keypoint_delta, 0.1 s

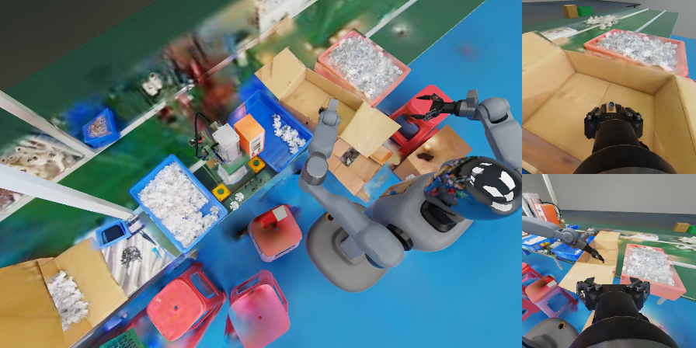R 720 1116 670, -73 57 38, 47 1 88, 103. L 374 1328 778, 19 75 63, 96 -1 -28, 27. Camera 1373, 0 96 29, 100 0 0

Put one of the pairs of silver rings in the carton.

L500491496495500500504500498
